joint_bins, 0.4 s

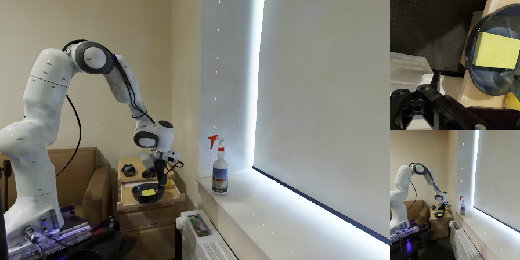R joints -48 20 24 -137 30 155 -23, 482 -152 62, 18 32 -93, 47 80 37, 87. Camera -380 -805 479, 89 44 -13, 45 -89 1

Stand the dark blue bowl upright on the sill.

130 143 129 130 130 141 124 148
